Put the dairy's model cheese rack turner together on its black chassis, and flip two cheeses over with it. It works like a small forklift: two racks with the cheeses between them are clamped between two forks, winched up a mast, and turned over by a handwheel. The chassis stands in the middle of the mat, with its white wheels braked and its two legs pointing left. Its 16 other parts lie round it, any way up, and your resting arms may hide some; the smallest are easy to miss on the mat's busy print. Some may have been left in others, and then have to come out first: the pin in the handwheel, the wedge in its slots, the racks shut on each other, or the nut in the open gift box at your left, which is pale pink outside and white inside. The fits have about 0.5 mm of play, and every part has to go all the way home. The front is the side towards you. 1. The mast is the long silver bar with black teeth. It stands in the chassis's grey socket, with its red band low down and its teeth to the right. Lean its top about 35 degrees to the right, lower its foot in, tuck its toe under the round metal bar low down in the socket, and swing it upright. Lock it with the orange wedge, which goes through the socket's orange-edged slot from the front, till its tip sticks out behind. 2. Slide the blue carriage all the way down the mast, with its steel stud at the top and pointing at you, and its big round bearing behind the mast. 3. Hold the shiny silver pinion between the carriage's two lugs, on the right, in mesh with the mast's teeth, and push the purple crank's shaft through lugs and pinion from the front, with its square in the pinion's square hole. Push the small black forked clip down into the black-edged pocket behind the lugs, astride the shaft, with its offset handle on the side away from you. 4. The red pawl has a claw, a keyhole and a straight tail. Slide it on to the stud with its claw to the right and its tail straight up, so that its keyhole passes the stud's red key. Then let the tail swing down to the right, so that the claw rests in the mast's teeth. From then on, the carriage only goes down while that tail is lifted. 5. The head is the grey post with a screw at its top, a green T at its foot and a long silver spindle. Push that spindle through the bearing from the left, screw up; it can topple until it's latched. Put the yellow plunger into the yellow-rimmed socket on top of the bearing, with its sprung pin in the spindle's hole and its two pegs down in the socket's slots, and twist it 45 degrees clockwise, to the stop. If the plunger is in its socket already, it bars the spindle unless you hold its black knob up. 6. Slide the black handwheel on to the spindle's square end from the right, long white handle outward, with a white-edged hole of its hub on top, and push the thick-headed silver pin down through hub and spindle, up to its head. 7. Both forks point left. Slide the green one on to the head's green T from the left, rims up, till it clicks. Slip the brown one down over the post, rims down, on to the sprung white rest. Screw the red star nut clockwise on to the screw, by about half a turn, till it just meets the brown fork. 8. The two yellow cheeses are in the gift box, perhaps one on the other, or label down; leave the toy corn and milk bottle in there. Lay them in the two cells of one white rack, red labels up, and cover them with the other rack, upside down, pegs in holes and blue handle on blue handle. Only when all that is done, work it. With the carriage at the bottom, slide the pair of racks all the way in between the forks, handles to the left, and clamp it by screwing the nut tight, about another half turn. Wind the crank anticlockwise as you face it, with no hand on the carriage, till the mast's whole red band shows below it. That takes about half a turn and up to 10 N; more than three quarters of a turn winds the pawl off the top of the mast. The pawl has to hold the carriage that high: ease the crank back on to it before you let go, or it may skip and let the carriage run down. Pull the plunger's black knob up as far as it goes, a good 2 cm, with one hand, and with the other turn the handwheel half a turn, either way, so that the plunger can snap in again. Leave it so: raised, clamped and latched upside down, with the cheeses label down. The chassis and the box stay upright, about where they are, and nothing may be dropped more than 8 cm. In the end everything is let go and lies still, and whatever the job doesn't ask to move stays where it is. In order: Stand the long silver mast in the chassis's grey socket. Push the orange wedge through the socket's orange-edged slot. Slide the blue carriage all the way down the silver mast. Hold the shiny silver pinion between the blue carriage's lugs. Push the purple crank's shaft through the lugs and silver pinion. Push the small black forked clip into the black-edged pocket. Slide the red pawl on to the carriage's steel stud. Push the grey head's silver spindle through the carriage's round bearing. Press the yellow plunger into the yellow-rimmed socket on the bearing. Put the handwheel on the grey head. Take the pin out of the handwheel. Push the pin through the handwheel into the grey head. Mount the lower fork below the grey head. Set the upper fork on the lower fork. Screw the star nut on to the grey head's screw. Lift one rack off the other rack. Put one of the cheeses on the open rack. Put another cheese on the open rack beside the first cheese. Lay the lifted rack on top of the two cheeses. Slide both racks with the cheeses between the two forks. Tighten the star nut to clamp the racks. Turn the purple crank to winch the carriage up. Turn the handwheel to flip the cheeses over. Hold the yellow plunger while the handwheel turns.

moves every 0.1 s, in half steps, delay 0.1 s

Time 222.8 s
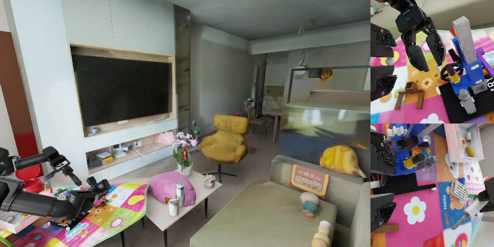C514 R312722534428563529544508590028e363651434 L301693546567573485444563553012e190645522

R495460528530520499500 L497504502477470513490
R497460527528520500500 L497508502479472512490
R495458528529520502500 L497508502479472512490
R498460529530522499500 L497508502477472513490
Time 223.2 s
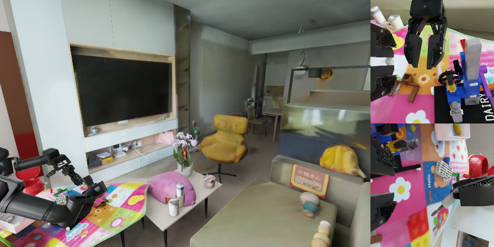C514 R311713541435554553557490581028e366652426 L300694548563576488428564528012e189647522

R497460527528522500500e497518463 L497508502477472513490
R494458526529520502500e493522467 L498508501478472510490
R495458528531520501500 L498508501478470510490
R499478514516512500500 L499510503477470513490
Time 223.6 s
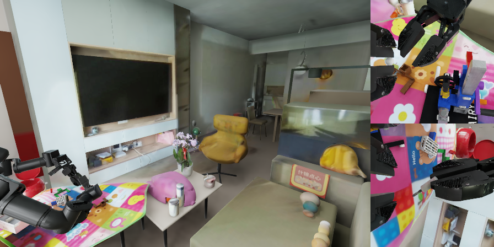C514 R311705547445540573570473567028e366655420 L300695550559580489420560501012e189649520

R498494501 L504512502477472513490e516522491
R504498500 L512514500479472512490e525524491
R503498501 L517516497478472510490
R504498500 L517518497476472511490
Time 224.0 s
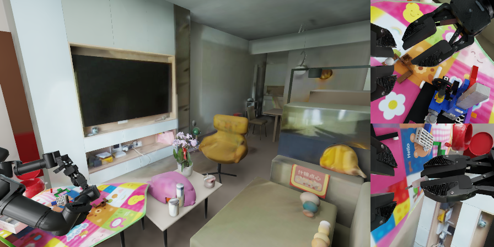C514 R311705547446539574570473566028e365656419 L301698551554584489417550474012e192652519

R503498501 L518518499476472511490
L516518500481474511490
L513516499484478509490
L511514499486482508490
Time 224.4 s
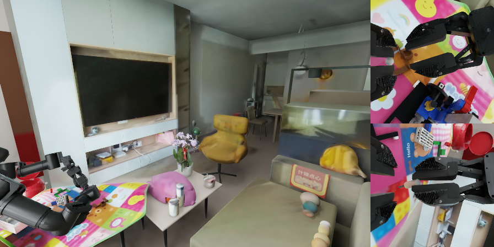C514 R311704547446539574571473565028e365656419 L303701552550586487421538452012e197654518

L505508497491490505490
L505504497492492502490
L506506499490490503490
L509508500490488506490
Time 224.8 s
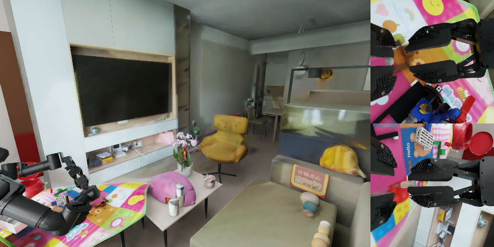C514 R311704547446539574571473565028e365656419 L304703552548586485424532443012e200655518

L509508500490488506490
L509506500493490504490
L505504497497496502490
L502500496
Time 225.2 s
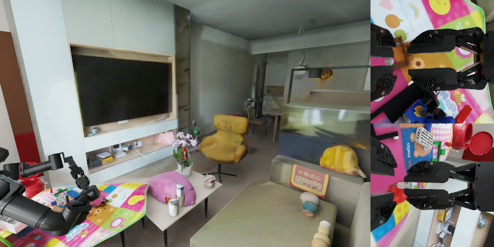C514 R311704547446539575571473565028e365656419 L305704553547587484428527436012e202655518

hold
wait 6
R493504511
R485508522
R486506520
